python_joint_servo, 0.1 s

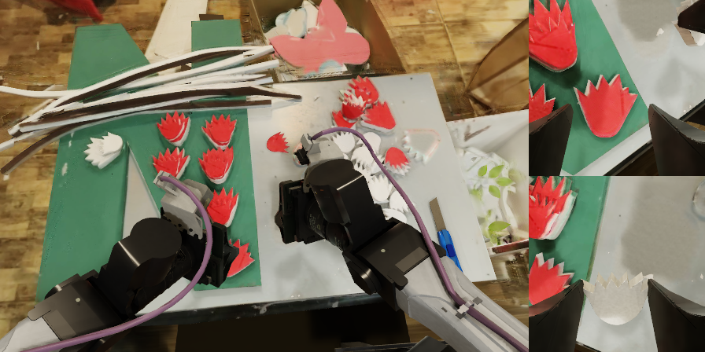R joints 30 72 40 -14 -3 22, 268 -102 89, 57 39 -72, 25 -92 -29, 52. L joints -47 71 35 -3 -2 -25, 224 28 95, 56 -55 -62, -46 -83 31, 62. Camera 105 -42 700, 36 -2 -93, -7 -100 0
right.servo_j([0.520, 1.262, 0.690, -0.243, -0.052, 0.383])
right.gripper.move(0.052)
left.servo_j([-0.818, 1.234, 0.606, -0.047, -0.034, -0.438])
left.gripper.move(0.062)

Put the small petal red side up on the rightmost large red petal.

right.servo_j([0.428, 1.176, 0.613, -0.082, -0.255, 0.353])
right.gripper.move(0.045)
left.servo_j([-0.680, 1.279, 0.709, -0.117, 0.246, -0.552])
